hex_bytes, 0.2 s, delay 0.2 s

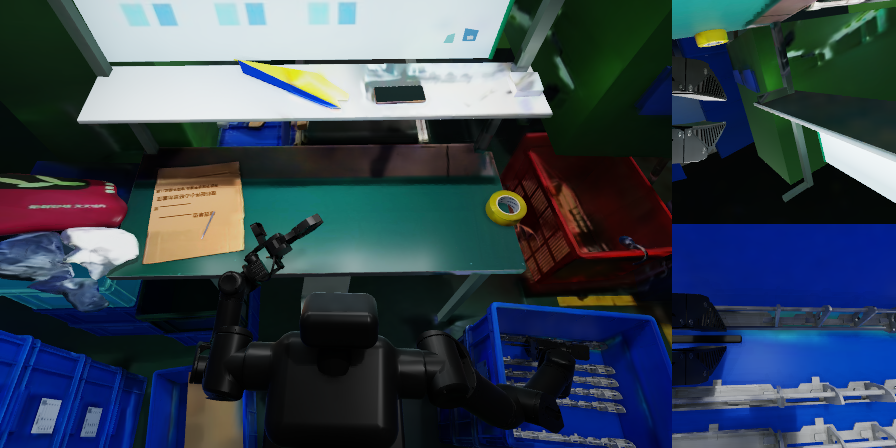R 747 1431 301, 20 94 29, -9 31 -95, 16. L -56 980 593, 83 -31 47, -15 -93 -34, 24. Camera 1182, 0 86 51, 100 0 0

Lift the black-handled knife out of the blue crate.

8008048077F67FD800E5D800800800800800800C66
